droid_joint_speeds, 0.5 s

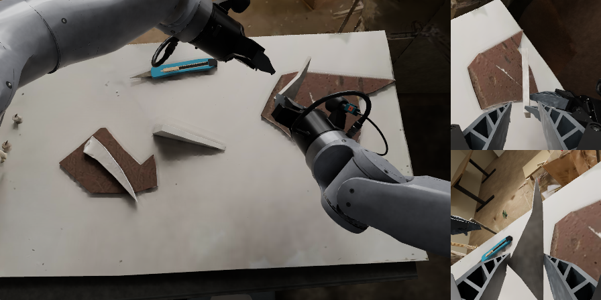R joints -46 -29 0 -119 113 -26 -33, 417 -103 131, 74 30 -60, -16 -79 -60, 34. L joints 1 -75 37 -55 -114 42 -43, 454 -60 176, -20 -70 -68, -56 -49 67, 29. Camera 145 -1 850, 25 1 -97, 0 -100 -1

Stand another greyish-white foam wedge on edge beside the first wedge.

[-0.06, -0.04, 0.01, 0.01, -0.02, -0.12, 0.11, 0.65, 0.00, 0.01, 0.00, -0.01, 0.00, 0.00, 0.01, 0.62]
